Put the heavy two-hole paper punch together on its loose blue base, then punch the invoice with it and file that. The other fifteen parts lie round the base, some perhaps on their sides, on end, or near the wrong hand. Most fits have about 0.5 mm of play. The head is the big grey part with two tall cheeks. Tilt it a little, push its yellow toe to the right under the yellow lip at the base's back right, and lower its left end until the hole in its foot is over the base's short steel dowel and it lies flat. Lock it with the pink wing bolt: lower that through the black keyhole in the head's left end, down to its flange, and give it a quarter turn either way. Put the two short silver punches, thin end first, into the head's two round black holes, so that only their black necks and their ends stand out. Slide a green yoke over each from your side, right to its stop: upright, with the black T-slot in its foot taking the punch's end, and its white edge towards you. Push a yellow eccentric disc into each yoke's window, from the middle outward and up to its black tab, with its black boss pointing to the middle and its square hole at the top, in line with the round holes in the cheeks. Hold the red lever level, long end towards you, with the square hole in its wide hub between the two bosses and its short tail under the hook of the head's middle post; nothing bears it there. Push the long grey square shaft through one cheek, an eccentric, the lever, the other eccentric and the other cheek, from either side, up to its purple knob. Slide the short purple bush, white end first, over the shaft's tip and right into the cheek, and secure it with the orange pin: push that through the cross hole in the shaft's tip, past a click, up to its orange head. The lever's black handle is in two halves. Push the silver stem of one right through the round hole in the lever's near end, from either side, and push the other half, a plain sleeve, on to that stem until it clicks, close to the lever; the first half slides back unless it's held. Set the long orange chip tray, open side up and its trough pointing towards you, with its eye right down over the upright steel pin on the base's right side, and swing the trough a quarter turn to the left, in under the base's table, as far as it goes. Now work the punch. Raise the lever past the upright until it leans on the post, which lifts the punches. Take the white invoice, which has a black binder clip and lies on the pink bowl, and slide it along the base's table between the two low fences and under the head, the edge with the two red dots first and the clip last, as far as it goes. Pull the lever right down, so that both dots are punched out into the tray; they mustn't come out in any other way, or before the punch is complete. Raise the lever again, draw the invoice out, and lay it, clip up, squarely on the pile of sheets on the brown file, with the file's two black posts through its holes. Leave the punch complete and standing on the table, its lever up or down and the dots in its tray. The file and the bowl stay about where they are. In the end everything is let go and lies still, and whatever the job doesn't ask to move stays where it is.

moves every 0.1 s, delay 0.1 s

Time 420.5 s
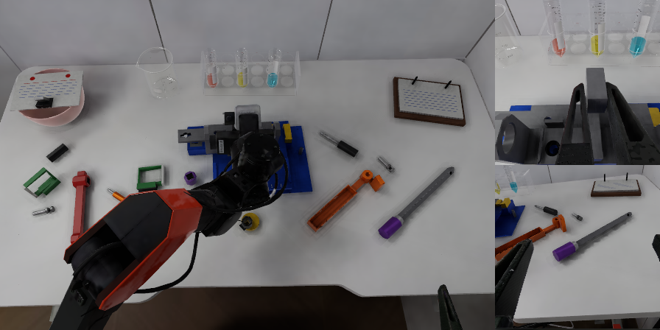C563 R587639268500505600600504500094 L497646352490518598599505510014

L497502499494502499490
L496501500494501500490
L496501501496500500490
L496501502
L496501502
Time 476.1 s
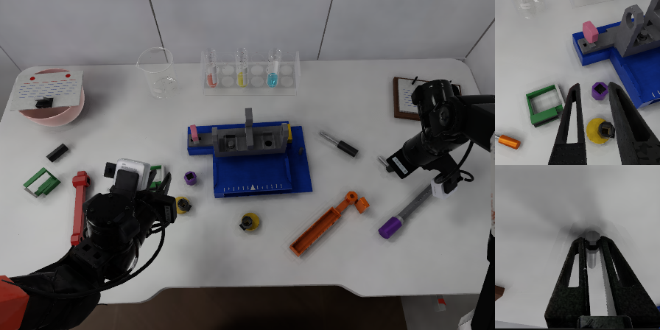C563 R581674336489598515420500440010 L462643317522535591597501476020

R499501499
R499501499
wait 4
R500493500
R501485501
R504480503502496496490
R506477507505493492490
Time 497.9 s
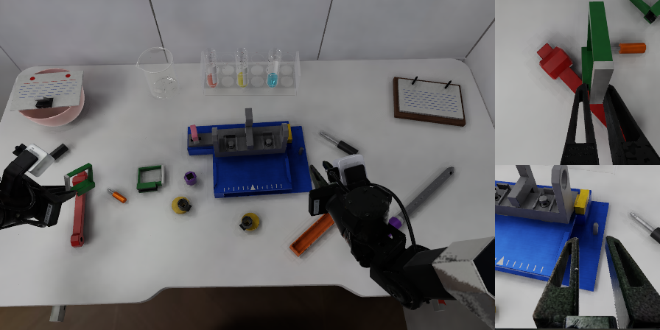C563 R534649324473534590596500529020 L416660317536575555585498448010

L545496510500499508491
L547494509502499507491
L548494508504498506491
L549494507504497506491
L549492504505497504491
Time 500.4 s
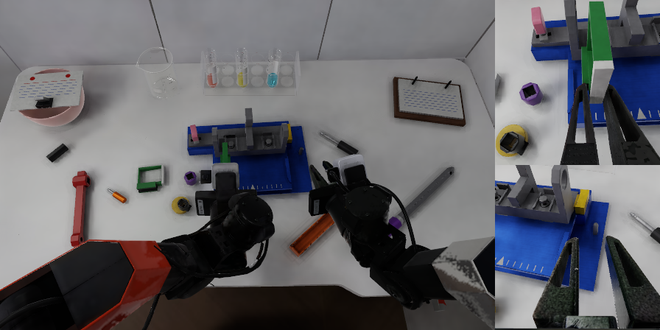C563 R534649324473534590596500529020 L490655322493535593600504506010

L508510507502499497491
L507510506
L506508506501500498491
L504505505
L502504506
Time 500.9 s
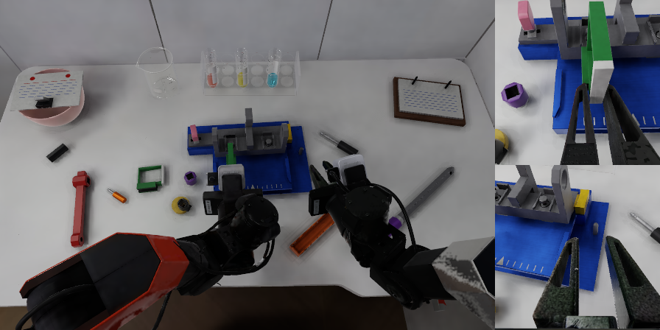C563 R534649324473534590596500529020 L492658324493533594600501507010

L502502508
L501501508
L500501506
L500500503
L501500503
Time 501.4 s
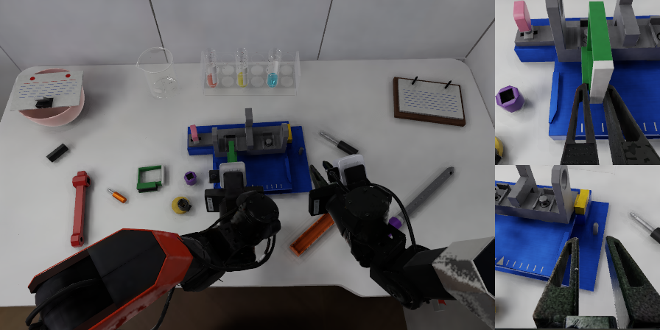C563 R534649324473534590596500529020 L493658326493533594600501508010

L501499502
L501499502
L500500502
hold
hold
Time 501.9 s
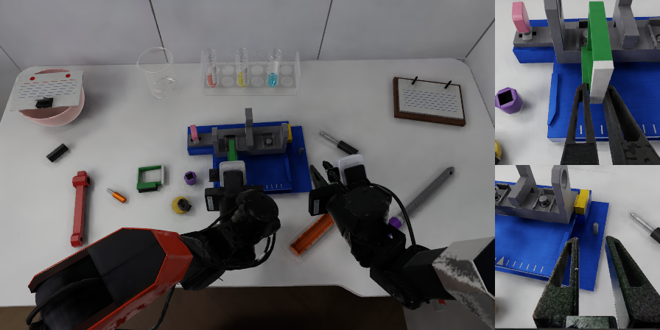C563 R534649324473534590596500529020 L493658326493533594600500507010

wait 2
L500499501
L499497501
L499498503
L499499505
L499500506
L499502506
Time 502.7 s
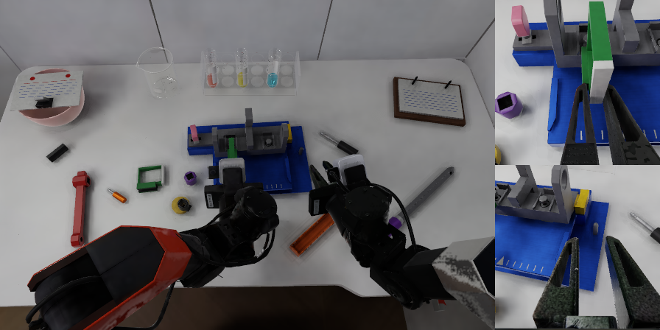C563 R534649324473534590596500529020 L492658328493533594600500507010

L499502507
L499503507
L500502507
L500501507
L499501507
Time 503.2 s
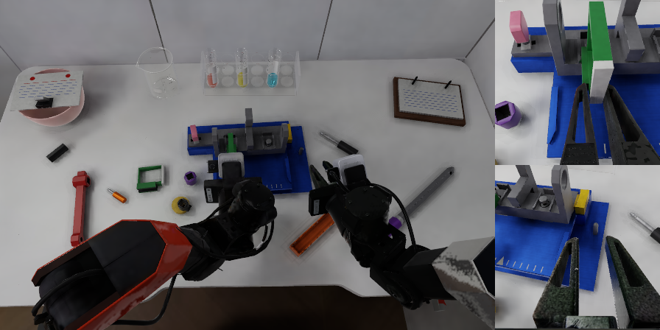C563 R534649324473534590596500529020 L492658331493533594600500507010

L499501507
L499501508
L499501508
L500501508
L500501507
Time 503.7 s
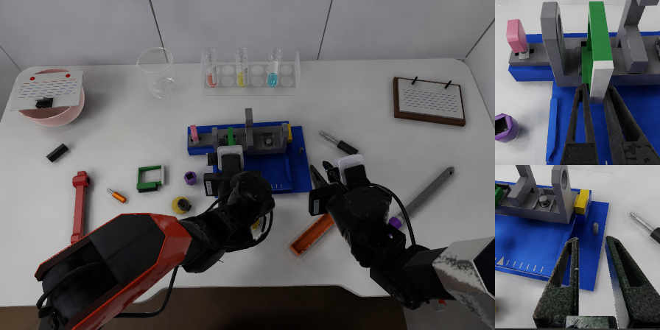C563 R534649324473534590596500529020 L492658335493532594600500507010

L500501507
L500501507
L500501506
L500501505
L500501502
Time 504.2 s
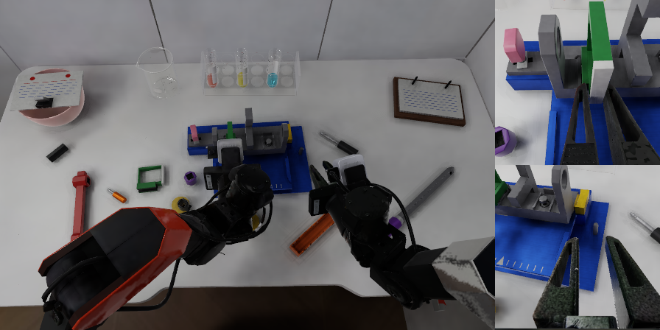C563 R534649324473534590596500529020 L492658337493533594600500507010

L500501502
L500500500
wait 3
L500500500500500500514
L500500500500500500510
L500500500500500500507
hold
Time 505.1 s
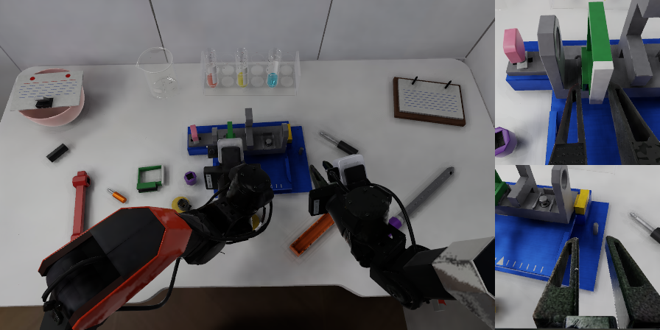C563 R534649324473534590596500529020 L492658337493533594600500507020

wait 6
L500498495
L500496490
L500494482
L501491476
L490492475496501500540
L477493477493501501540
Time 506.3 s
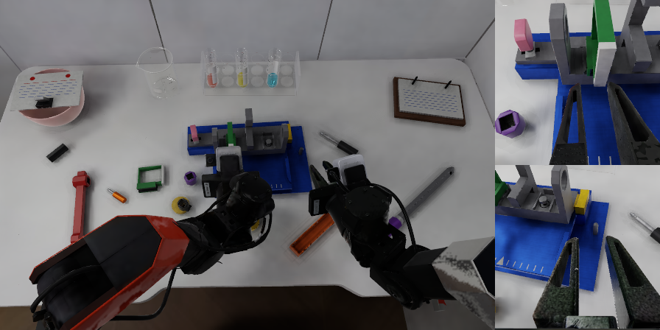C563 R534649324473534590596500529020 L490658330492535593600502508032

L479492485495500500540
L475492489495499499520
L468497490492499499508
L459500489491499500500
L473494495496498499500
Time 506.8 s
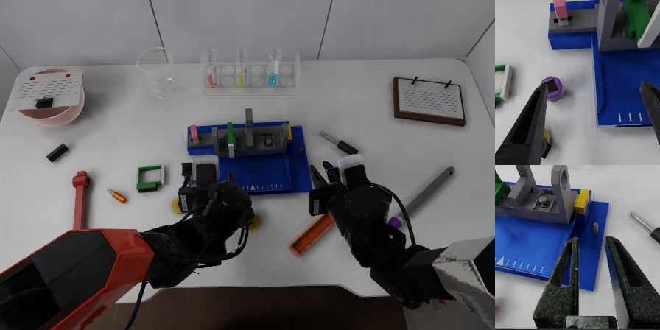C563 R534649324473534590596500529020 L478659323493548587600504506072

L472497498495497499500
L468502499492498498500
L459506498489497499500
L459506502490496498500
L464505505492496498500
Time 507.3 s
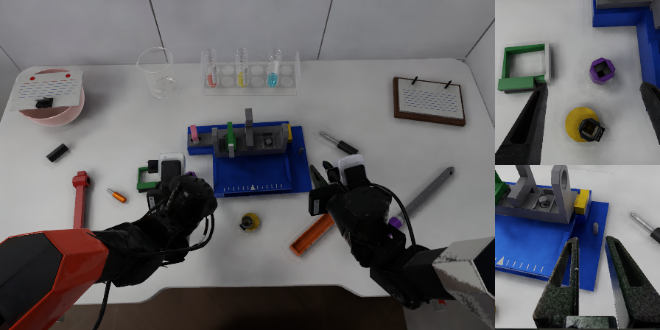C563 R534649324473534590596500529020 L464662321493561579600503507072

L468506505493496498500
L474506504494497498500
L478505503495498499500
L482504503496498500500
L486504503497498499500
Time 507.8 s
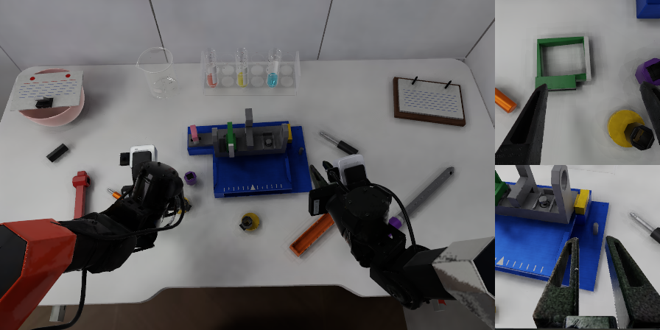C563 R534649324473534590596500529020 L454665322492569572599501510072

L489503503497498499500
L490503502
L491504502498499500500
L492504502497499499500
L492503502
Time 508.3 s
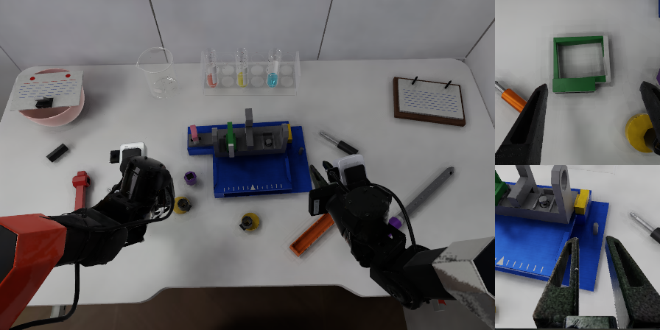C563 R534649324473534590596500529020 L450666323492572569599499512072

L494502501
L497501500
hold
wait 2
L499504502
L499507503
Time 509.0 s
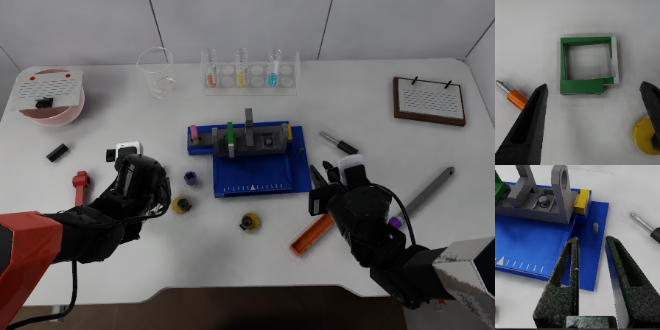C563 R534649324473534590596500529020 L449666323492572569599499512072

L498513505
L498516506
L498516505
L498512503
L498510502
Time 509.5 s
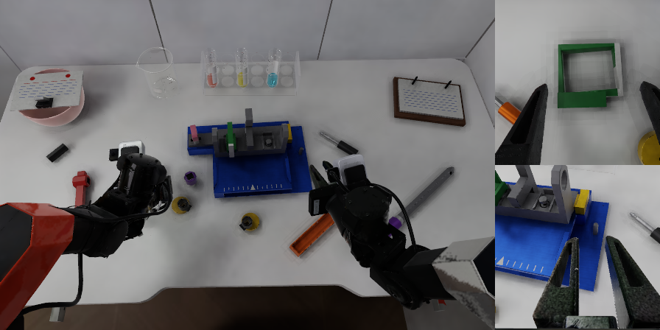C563 R534649324473534590596500529020 L448671326492572569599499512072

L498509503
L498509503
L498509502
L499508502
L499508501
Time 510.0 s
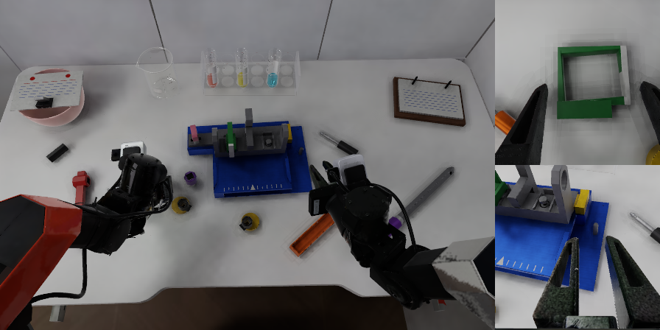C563 R534649324473534590596500529020 L448674328492572569599499512072

L499506501499501500473
L499504500499501500473
L499501500499500500484
L500501499499499500490
L500501499500500500490
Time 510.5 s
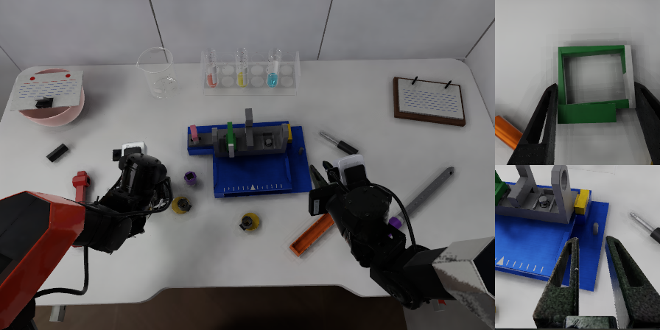C563 R534649324473534590596500529020 L448675328493572569599499511056

L500502499500500501490
L500501499
hold
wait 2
R503494498498499503506 L501493500
R506488497496498506506 L502485500501500499490
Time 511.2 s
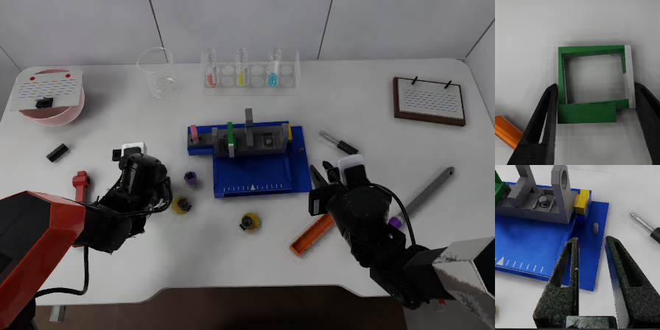C563 R534649324472536589595501530022 L447675328492573568599500512056

R512474495494497510500 L512476497503504496490
R514467493493496512500 L522468496507507493490
R515463493492497514500 L534463494510510489490
R512465493492497514500 L541463492512512487490
R508468494491497513500 L543464489512513487490
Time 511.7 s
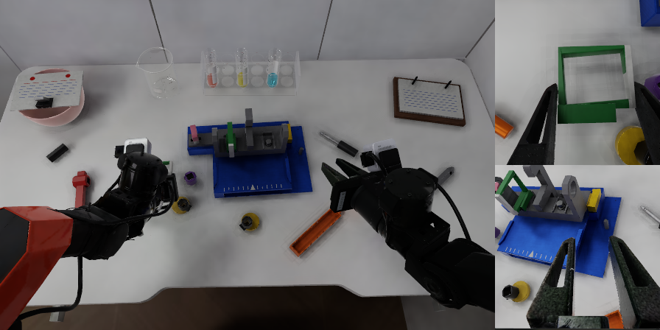C563 R538637320457543580590525536025 L457665326507567574599489501056

R504470494490497512500 L544466488511513487490
R500474494491498511500 L541468488510512488490
R496477495492499511500 L537471489510511489490
R495484496493498508500 L529477490508509492490
R491487496492498507500 L529478490507509492490
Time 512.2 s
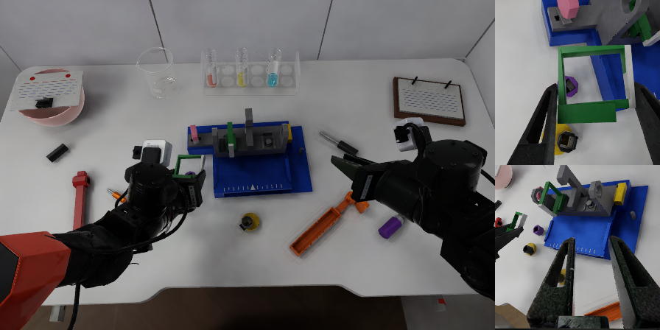C563 R537626316445547569582546534025 L474653323530552580595474481056

R487487494491498508500 L532476490508510490490
R487489495493498507500 L528478491507509491490
R484490495492497507500 L528480491507509492490
R481491494490497508500 L531478490508509491490
R482492495492498507500 L528481491507508492490
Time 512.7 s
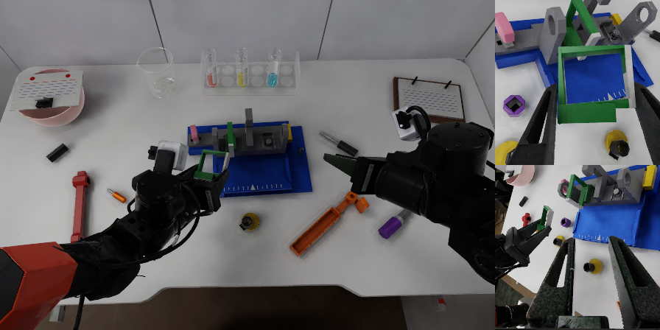C563 R531620313437549560574561528025 L487643320547536580587465464056

R480493495491498507500 L529482490506509492490
R476493494489497508500 L532480490507510491490
R479494495492497506500 L528482491506509492490
R485497497495498503500 L525484492505508493490
R490499497496499503500 L522485492505507494490
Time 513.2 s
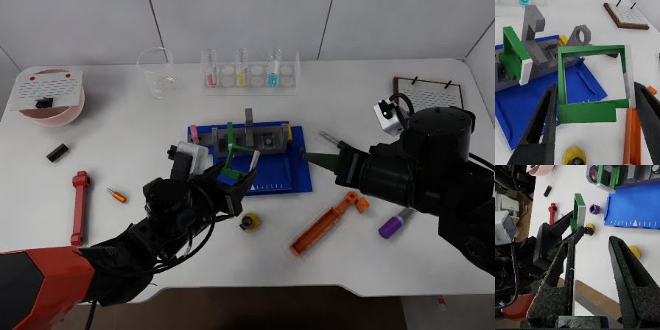C563 R523617311430550551566572521025 L499635317561522576577460450056

R491499498496499502500 L521485493505506494490
R493500498497499502500 L518488494504506495490
R494500499497499502500 L515490495503505496490
R496501499 L511492496503503497490
R498501500 L510492496503503497490
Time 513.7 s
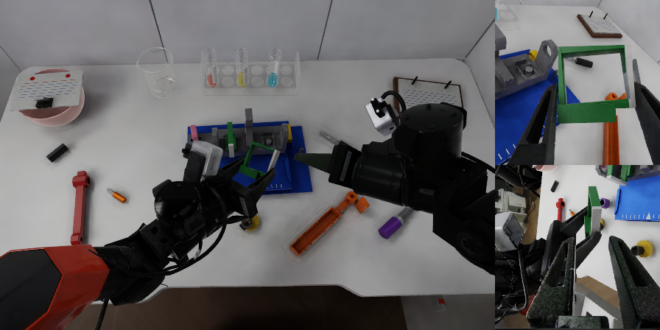C563 R520616310428549548564575519025 L507631315568513572570458442056

L509493496502503497490
L509493497502503497490
L508493497502503497490
L508493497503503498490
L505494497
